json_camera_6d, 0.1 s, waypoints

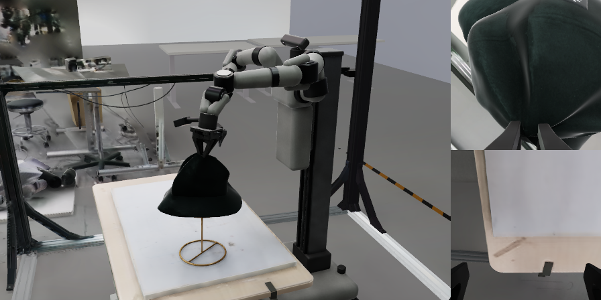R -69 -22 2098, -2 94 34, -94 10 -32, 89. L -70 19 1443, -16 97 21, 42 -13 90, 10. Camera 891, 0 -94 -34
{"right": {"position": [-0.069, -0.022, 2.098], "rotation": [0.339, 0.323, -0.884, -0.941, 0.098, -0.325], "gripper": 0.089}, "left": {"position": [-0.070, 0.019, 1.443], "rotation": [-0.896, -0.226, 0.383, 0.417, -0.125, 0.900], "gripper": 0.010}}

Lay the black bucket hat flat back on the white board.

{"right": {"position": [-0.069, -0.022, 2.098], "rotation": [0.339, 0.323, -0.884, -0.941, 0.098, -0.325], "gripper": 0.089}, "left": {"position": [-0.067, -0.020, 1.427], "rotation": [-0.900, -0.221, 0.376, 0.408, -0.122, 0.905], "gripper": 0.000}}
